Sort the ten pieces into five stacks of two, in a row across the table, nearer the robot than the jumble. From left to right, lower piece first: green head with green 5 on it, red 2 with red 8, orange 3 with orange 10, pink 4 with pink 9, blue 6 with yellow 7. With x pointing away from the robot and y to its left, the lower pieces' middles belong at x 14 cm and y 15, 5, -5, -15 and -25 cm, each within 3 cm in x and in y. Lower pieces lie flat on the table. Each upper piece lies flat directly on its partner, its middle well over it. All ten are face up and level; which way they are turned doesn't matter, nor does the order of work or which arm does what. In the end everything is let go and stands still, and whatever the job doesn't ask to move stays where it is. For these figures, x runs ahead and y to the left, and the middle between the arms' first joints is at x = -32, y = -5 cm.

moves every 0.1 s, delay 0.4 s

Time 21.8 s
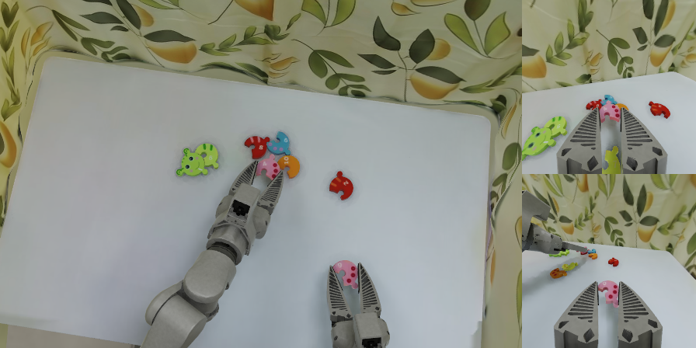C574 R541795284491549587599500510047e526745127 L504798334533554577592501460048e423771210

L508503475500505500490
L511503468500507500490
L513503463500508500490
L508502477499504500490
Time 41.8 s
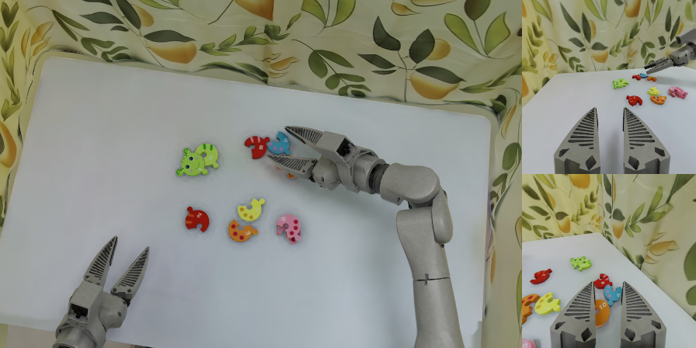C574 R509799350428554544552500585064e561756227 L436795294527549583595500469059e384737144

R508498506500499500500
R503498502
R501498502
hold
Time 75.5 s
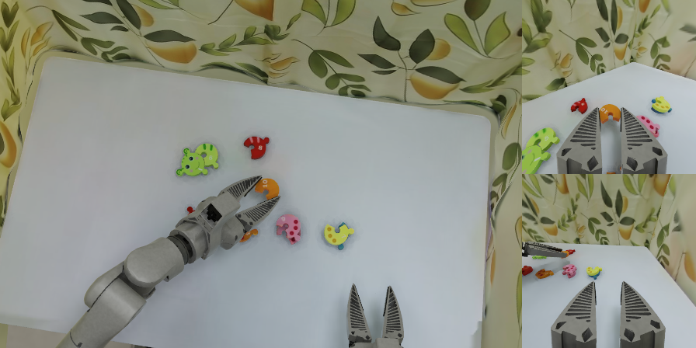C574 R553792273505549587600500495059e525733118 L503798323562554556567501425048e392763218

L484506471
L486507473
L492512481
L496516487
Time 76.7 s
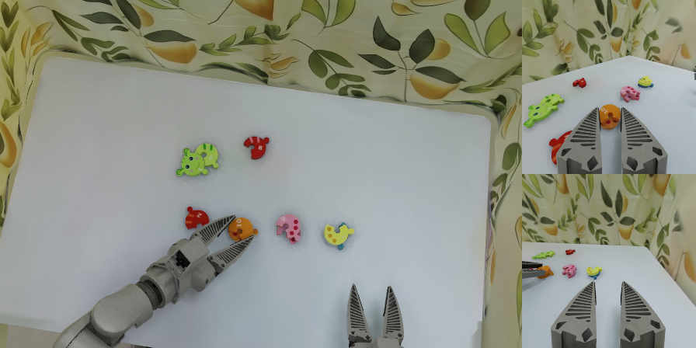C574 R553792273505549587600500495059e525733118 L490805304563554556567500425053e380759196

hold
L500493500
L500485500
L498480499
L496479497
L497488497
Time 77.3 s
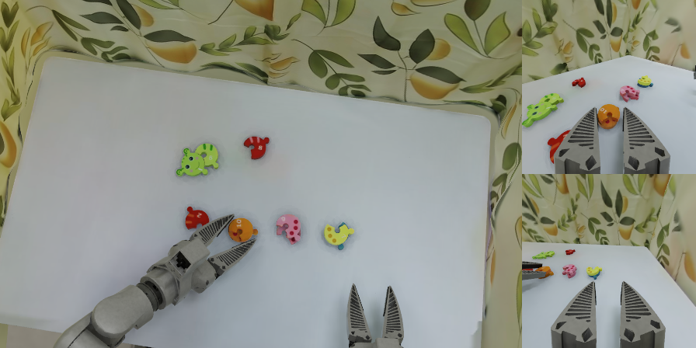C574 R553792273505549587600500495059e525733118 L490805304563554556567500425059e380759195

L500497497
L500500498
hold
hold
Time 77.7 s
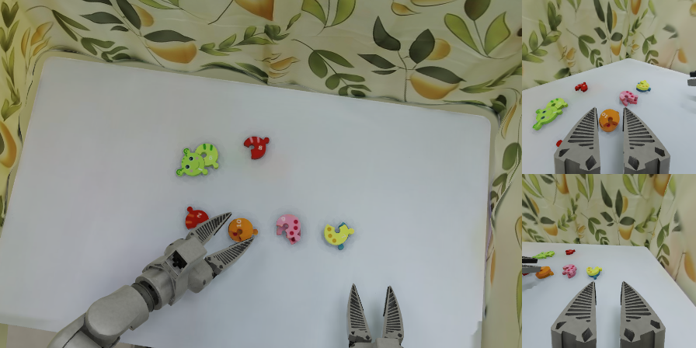C574 R553792273505549587600500495059e525733118 L489798304562554557567501426059e380759196

L501500498
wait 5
L501500513
L502500526
L504499535
L505499538
L505498533
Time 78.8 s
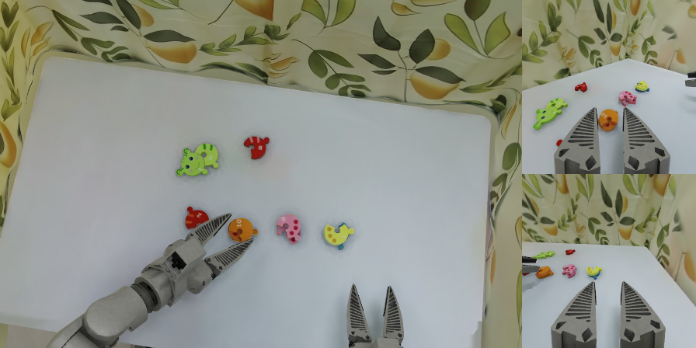C574 R553792273505549587600500495059e525733118 L489798304563554556567500425059e380759197

L505498534500500500505
L505499536500500500505
L504498534
L505497534
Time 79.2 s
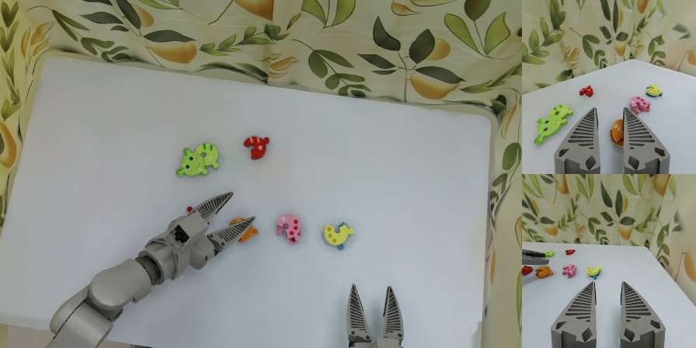C574 R553792273505549587600500495059e525733118 L490799316562554556567500426059e383760207

L506497535
L505496533
L503496521
L502497518
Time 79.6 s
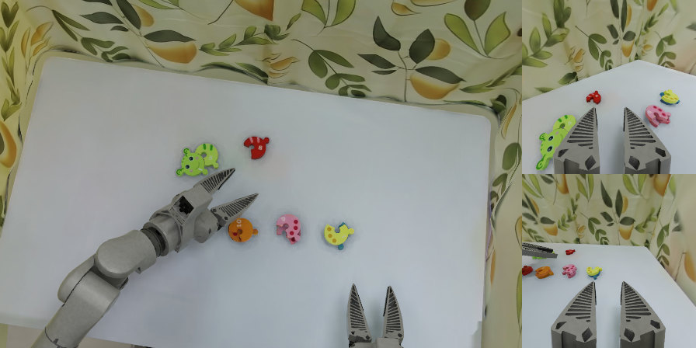C574 R553792273505549587600500495059e525733118 L492800329562555556567500426063e386760218

L503499517
L503498517
L503497514
L502497512
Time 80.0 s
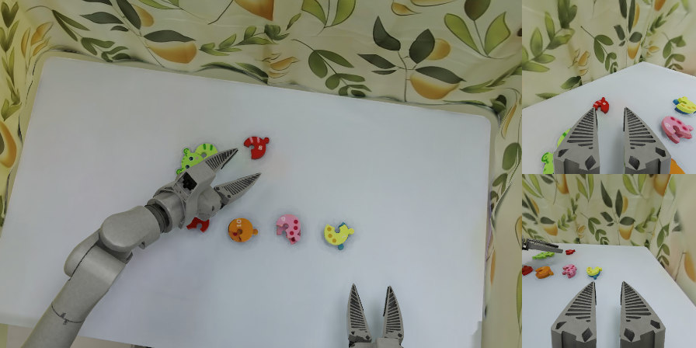C574 R553792273505549587600500495059e525733118 L493800339562555556567500426063e389759226

L502498510
L502499509
L502499508
L501498507
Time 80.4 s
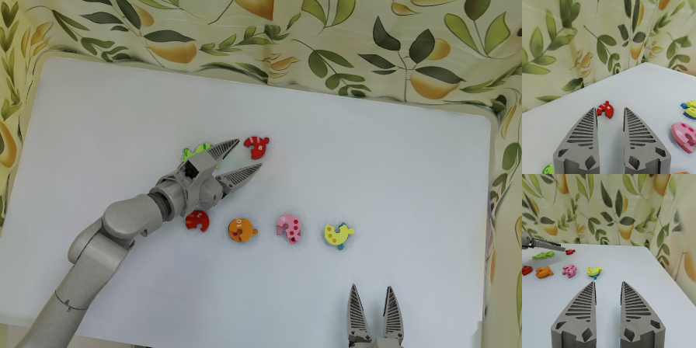C574 R553792273505549587600500495059e525733118 L493800344562555556567499426063e390758230

L502498507
L502499507
L502499505
L501498502
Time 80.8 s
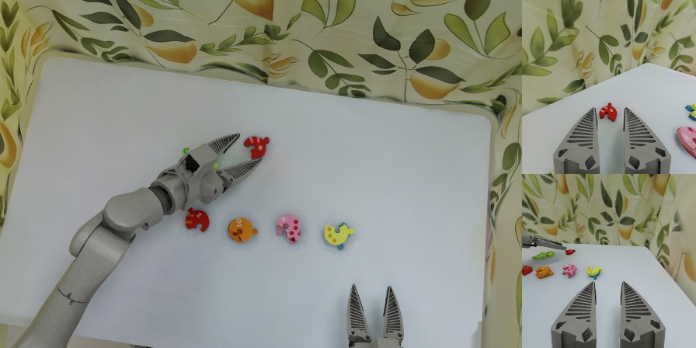C574 R553792273505549587600500495059e525733118 L494800347562555556567500426063e391757233

L501499501
hold
hold
hold
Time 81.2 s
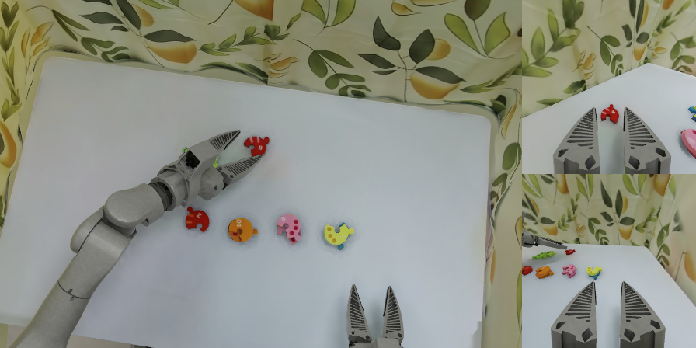C574 R553792273505549587600500495059e525733118 L494800348562555556567500426063e391757234

hold
L505509504
L509518508
L507520507
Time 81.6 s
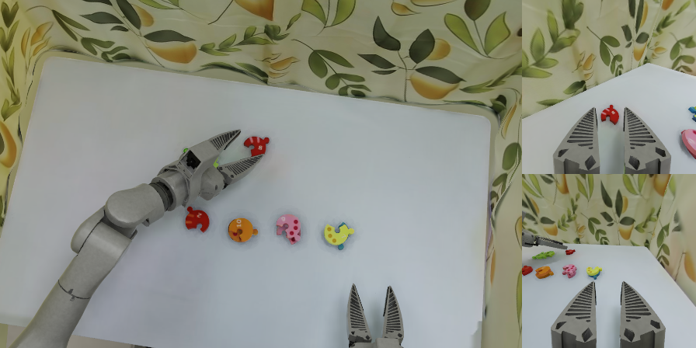C574 R553792273505549587600500495059e525733118 L494799348562554556567500426063e392757234

L503518506
L501513504
L501509503
L500504502500500500478
L500501501500500500478
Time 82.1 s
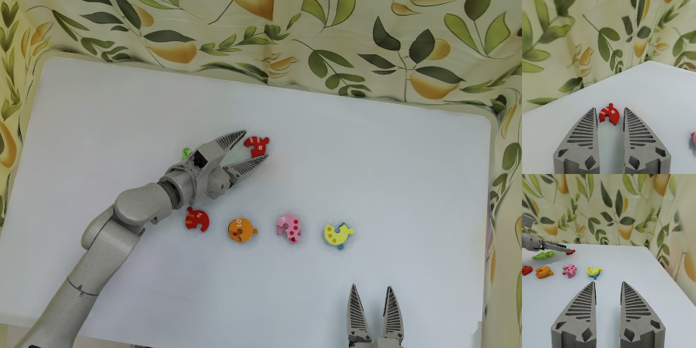C574 R553792273505549587600500495059e525733118 L497806350563554556566500425063e394757235

L500499501500500500491
L500500500500500500494
L500500500500500500494
L500501500500500500494
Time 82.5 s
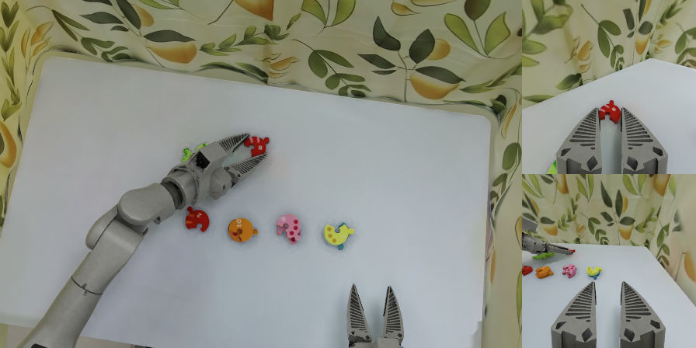C574 R553792273505549587600500495059e525733118 L497809351563554556566500425049e395758235

L500494500500500500482
L500486500
L499475500
L498467501
L499478501
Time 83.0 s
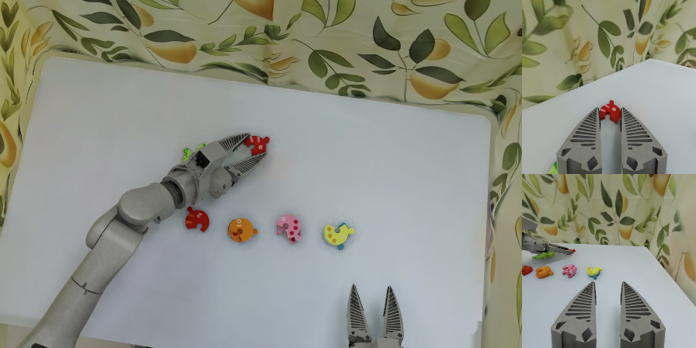C574 R553792273505549587600500495059e525733118 L497809351563554556566500425048e394757236

L499492501
hold
hold
hold
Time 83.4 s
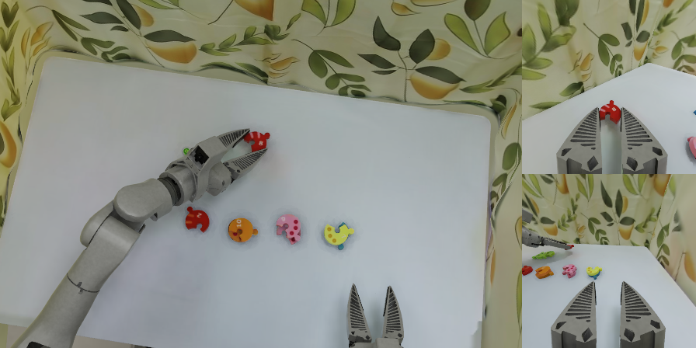C574 R553792273505549587600500495059e525733118 L498800351563554556566500425048e394757237

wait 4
L491499489500499500490
L481499477500497500490
L485505479
L486507476499498500490
L480504474500497500490
L478506468499497500490
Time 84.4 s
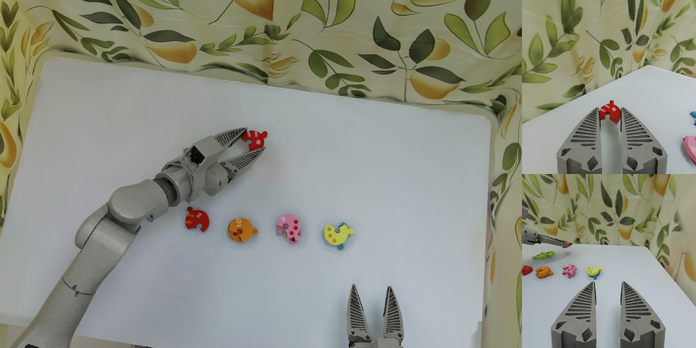C574 R553792273505549587600500495059e525733118 L495797349562554557567500426048e392757235

L487506477
L486506478499498501490
L480503474500497501490
L478505468499497500490
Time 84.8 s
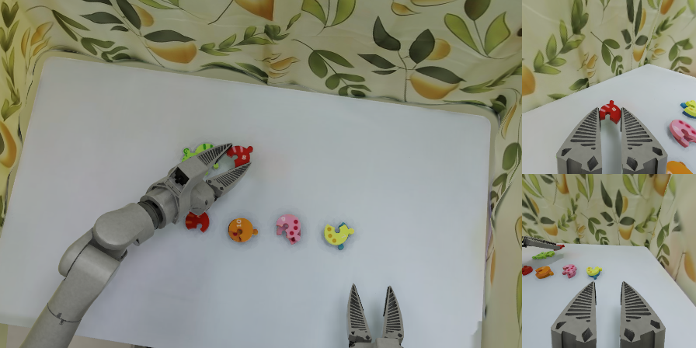C574 R553792273505549587600500495059e525733118 L488797340560553560570500429048e388759224

L487506477
L487505477499498500490
L481502474500497500490
L479504468500497500490
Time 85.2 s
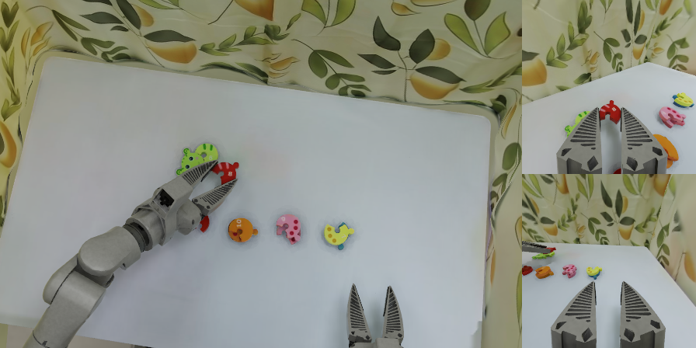C574 R553792273505549587600500495059e525733118 L480797331558554562573501431048e383760212

L488505478
L488508478499499500490
L482507476500497500490
L487508478
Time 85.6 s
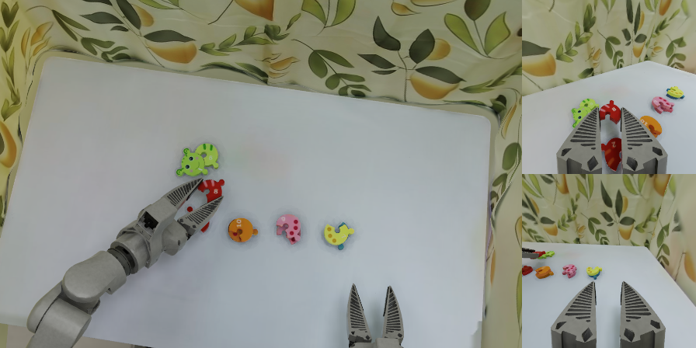C574 R553792273505549587600500495059e525733118 L473798322556554563575500434048e380759200

L493512487
L494515493
L496515495
L498513497
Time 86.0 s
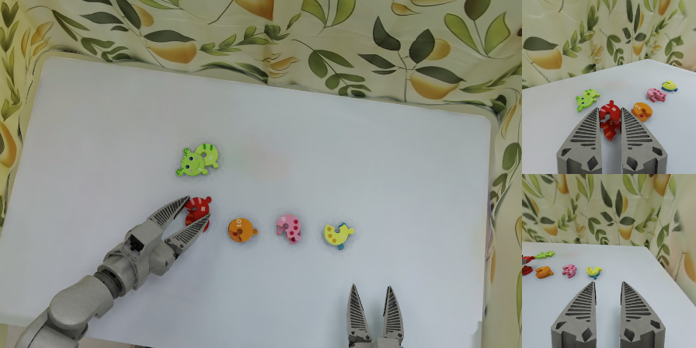C574 R553792273505549587600500495059e525733118 L467800313554554565577500436048e377756188

L501507499500500500514
L501504499500500500514
L501502499500500500512
L500502499
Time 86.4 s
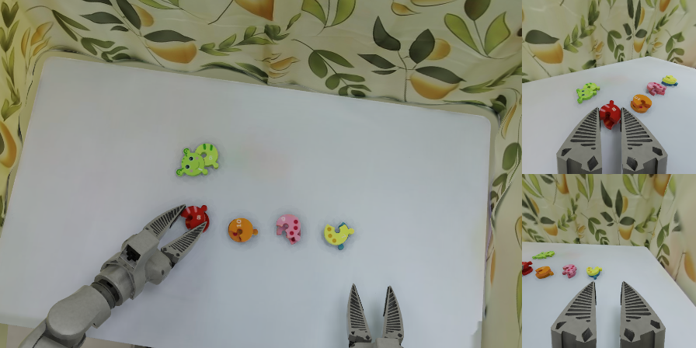C574 R553792273505549587600500495059e525733118 L465804311554554565577500437048e376754183

hold
hold
hold
L501493499
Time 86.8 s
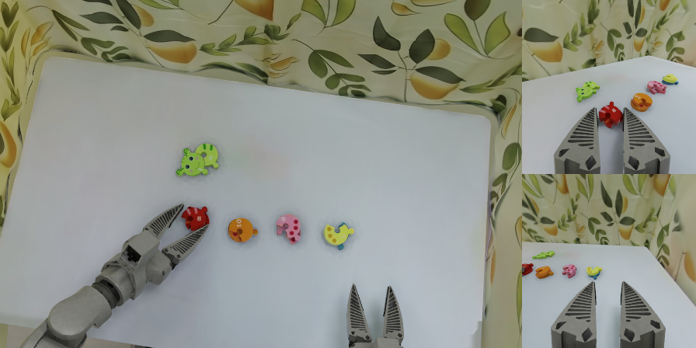C574 R553792273505549587600500495059e525733118 L465805311554554565577500437059e376754183

L500485500
L498481498
L496480496
L498488496
L500497498
hold
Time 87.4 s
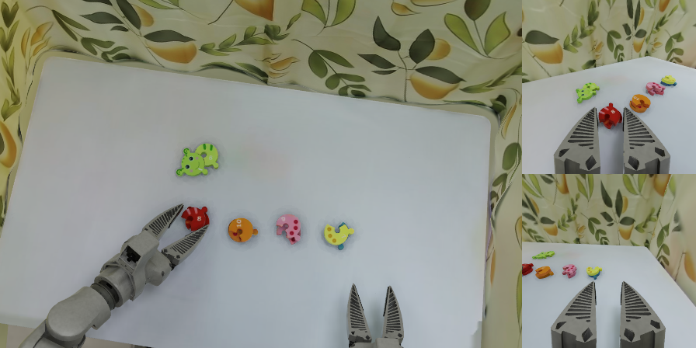C574 R553792273505549587600500495059e525733118 L465802310553554565577500437059e376754183

hold
L499500513499496500509
L498501527499493500510
L498499537500491500513
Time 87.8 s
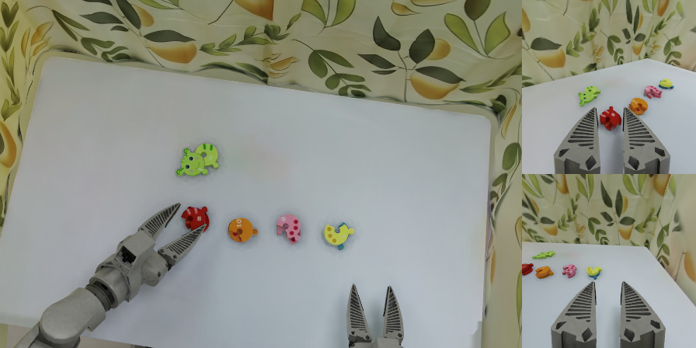C574 R553792273505549587600500495059e525733118 L464798309553554565577500437059e376754183

L498499538501490500510
L498498535501491500505
L498498523501494500500
L498498519501495500500
L498500518500495500500
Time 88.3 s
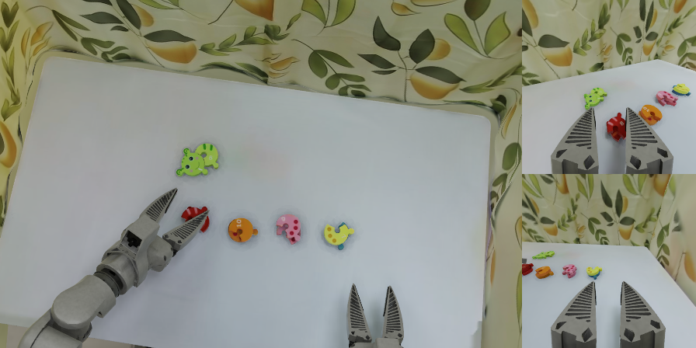C574 R553792273505549587600500495059e525733118 L464799319547555569583500444073e381759189

L498499518500496500500
L498499515500497500500
L498499512500497501500
L498499510
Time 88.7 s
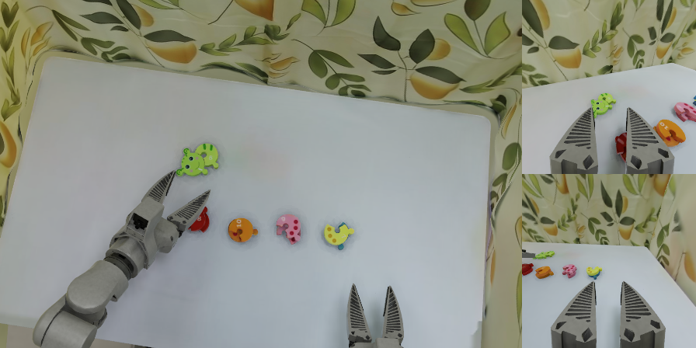C574 R553792273505549587600500495059e525733118 L464799328541554574588500452075e388764195

L499499508500498500500
L498500507
L499500506500498500500
L498500507
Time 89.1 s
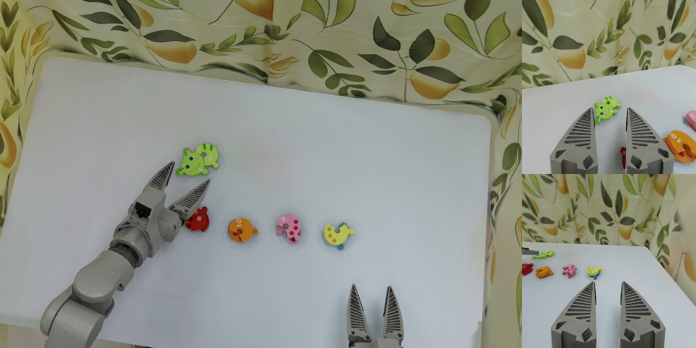C574 R553792273505549587600500495059e525733118 L463799333538554575589500455075e391766199

L499500507501498501500
L498500505
L500499503
L499498502
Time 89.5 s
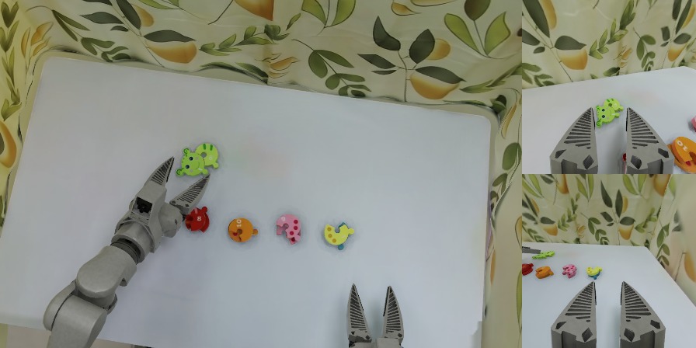C574 R553792273505549587600500495059e525733118 L463799335536554576590499457075e393766201

L499498502e496498503
L499498502e496498503
L499498502
hold
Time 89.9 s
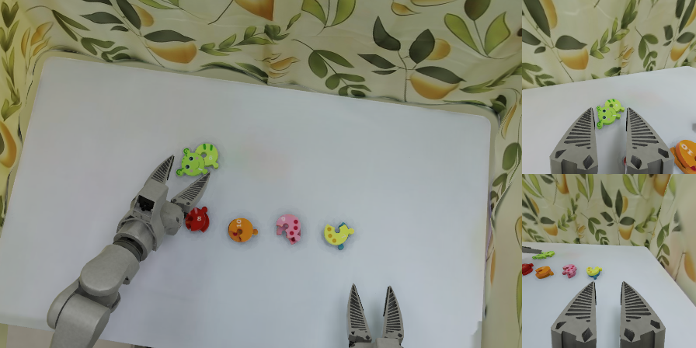C574 R553792273505549587600500495059e525733118 L463800336535554576591500458075e394767202

hold
L502509505
L505519510
L503521509
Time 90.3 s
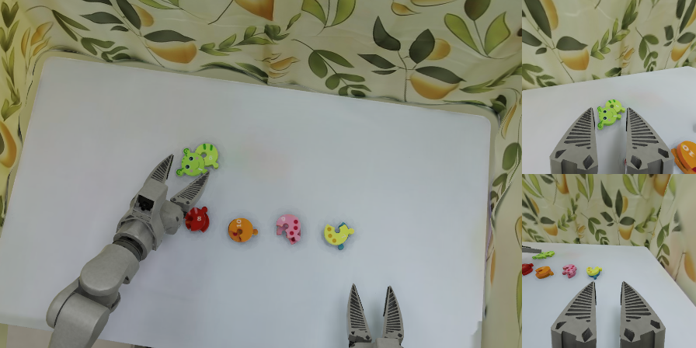C574 R553792273505549587600500495059e525733118 L463799337535554577591500459075e393766202

L500518506
L500514504
L500510502
L500505501499500500477
L500502500500500500477
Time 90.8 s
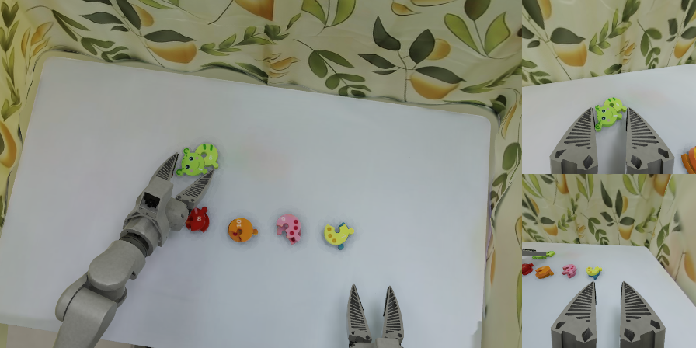C574 R553792273505549587600500495059e525733118 L464806340535554577591500459075e393766203

L500501500500500499491
L500501499499500500494
L500501499499500500494
L499501499500500500494
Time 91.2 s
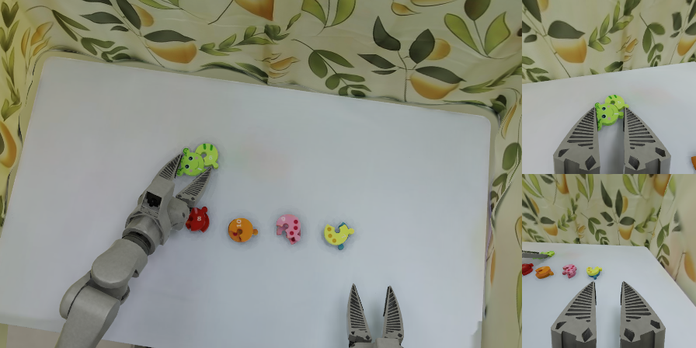C574 R553792273505549587600500495059e525733118 L464809341534554577591500459060e394766204

L499494499500500500482
L499487499
L499475501
L499467502
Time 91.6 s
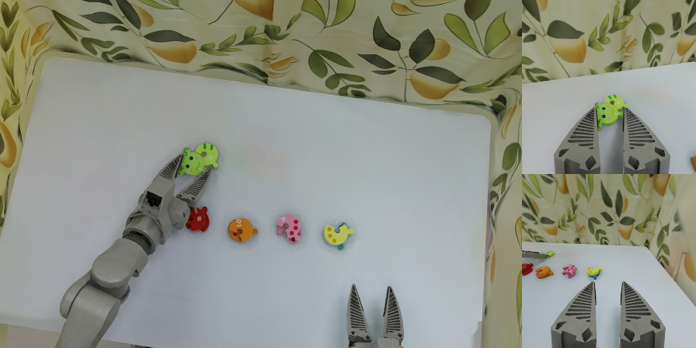C574 R553792273505549587600500495059e525733118 L465809341535554577591500459059e394766204

L500477502
L500491502
L500498501
hold
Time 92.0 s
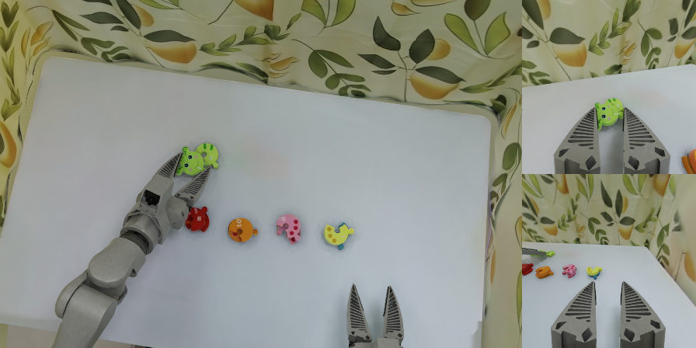C574 R553792273505549587600500495059e525733118 L465803340535555576591500458059e394766205

hold
L490499488
L481499476
L487502480
L489503479
L483501475
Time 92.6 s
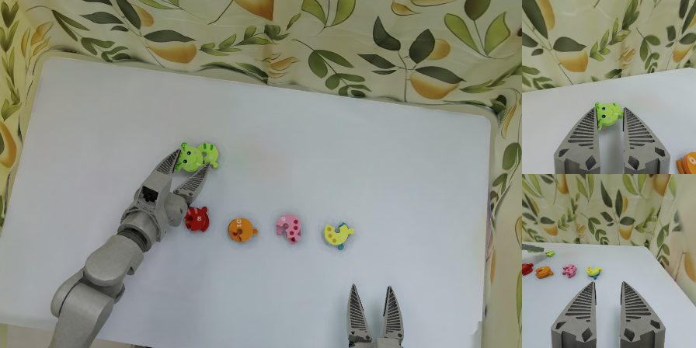C574 R553792273505549587600500495059e525733118 L464799340535554577591500459059e394766205

L479502469
L480503467
L480504467
L480505467
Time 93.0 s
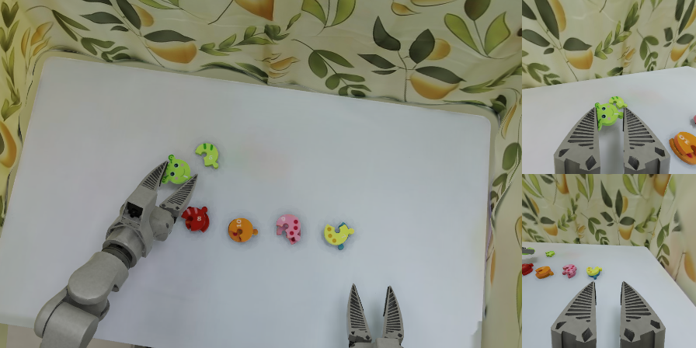C574 R553792273505549587600500495059e525733118 L457798332534554577591500459059e389764196

L483513470
L485522473
L489524483
L495522491
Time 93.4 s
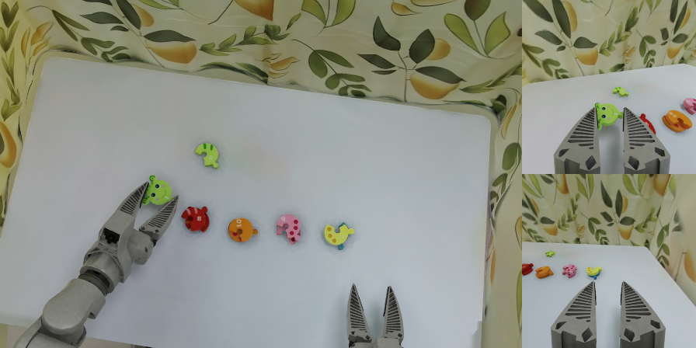C574 R553792273505549587600500495059e525733118 L448798321534554577591501459059e384759181

L499516497
L501512498
L501506498500500500514
L501502498500500500514
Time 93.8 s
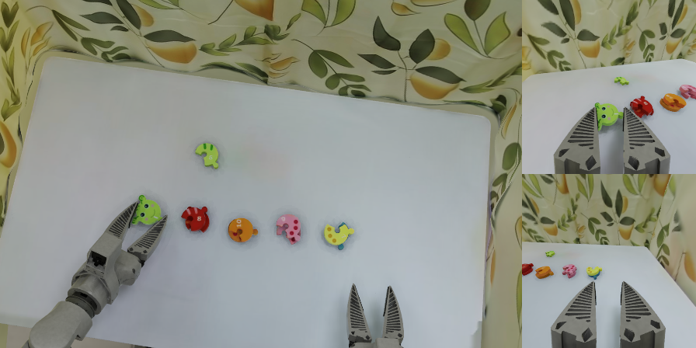C574 R553792273505549587600500495059e525733118 L443805313534554577591500459059e381754170

L501501499500500500512
hold
hold
hold
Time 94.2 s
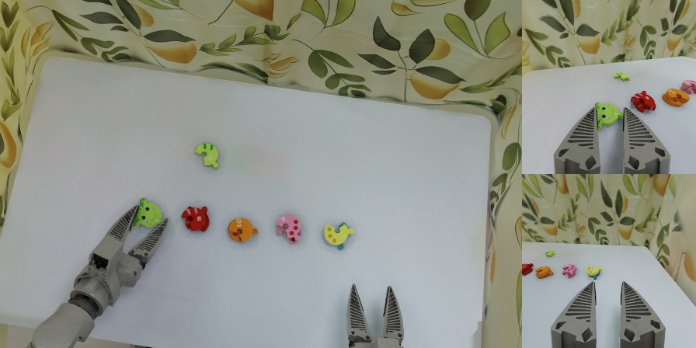C574 R553792273505549587600500495059e525733118 L442809312534554577591500459065e381753169

hold
L500493500
L500486500
L498476498
L497469495
L498480496
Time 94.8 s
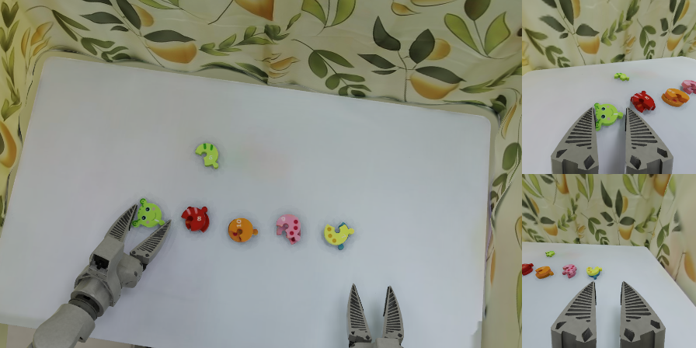C574 R553792273505549587600500495059e525733118 L443808312535554577591500459071e381753169

L500495498
hold
hold
hold
